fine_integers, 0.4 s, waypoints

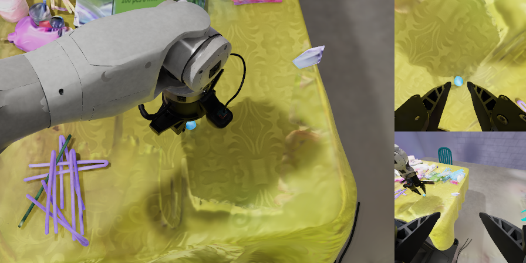R 253 -413 270, 75 30 -60, 37 -93 0, 82. L 424 -10 39, 0 0 -100, -65 76 0, 34. Camera 104 12 792, 36 -4 -93, -12 -99 0
25279,-41254,26987,-26166,-4982,-13154,8240,42415,-997,3895,-10792,29477,36,3424

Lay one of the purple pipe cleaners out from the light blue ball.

25279,-41254,26987,-26166,-4982,-13154,8240,39833,5708,10193,-6546,30741,7,2550
